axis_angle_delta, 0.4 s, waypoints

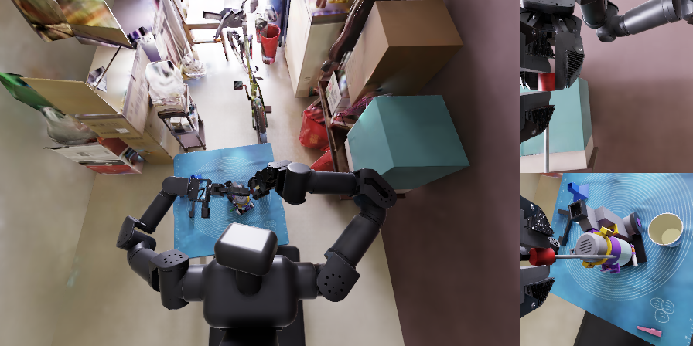R 338 -1 409, -7 42 -91, -94 -34 -8, 20. L 335 21 405, -9 -100 5, 11 -6 -99, 21. Camera 74 -34 1341, 35 0 -94, -2 -100 -1

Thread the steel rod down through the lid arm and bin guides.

right position: -0.1 0.1 0.0; rotation: 0.17 -0.27 0.95 1.1; gripper: 0.0
left position: 0.0 0.0 0.0; rotation: 0.85 0.00 0.53 0.1; gripper: 4.5
